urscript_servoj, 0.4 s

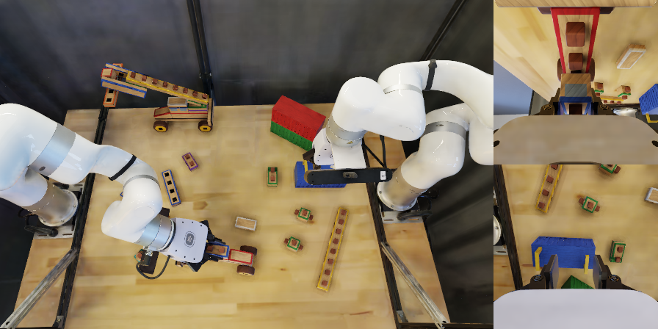R joints 159 43 -163 30 12 72 -102, 2 -271 236, 1 0 -100, 0 100 0, 42. L joints -11 11 -5 51 137 7 40, -179 25 120, -13 -69 -71, 98 -18 0, 31. Camera -350 -63 988, 44 0 -90, -4 -100 -2
servoj([2.7702, 0.7560, -2.8364, 0.5162, 0.2061, 1.2520, -1.7761]) # right
rq_move(133) # right
servoj([-0.1879, 0.1987, -0.0900, 0.8942, 2.3953, 0.1286, 0.6898]) # left
rq_move(165) # left

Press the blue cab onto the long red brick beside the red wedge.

rq_move(131) # right
servoj([-0.1952, 0.2123, -0.0890, 0.8892, 2.3915, 0.1478, 0.6965]) # left
rq_move(200) # left
